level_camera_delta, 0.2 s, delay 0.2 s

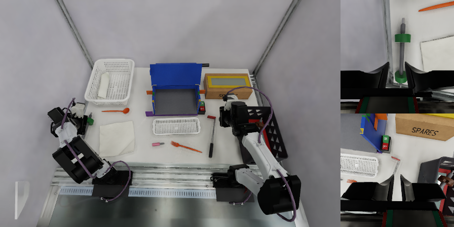R 271 821 455, -12 65 75, 99 0 16, 18. L -502 875 423, -17 80 57, 97 24 -4, 46. Camera 960, 0 86 51, 100 0 0

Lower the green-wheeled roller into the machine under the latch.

R500500500500500500499 L504539493498502498501
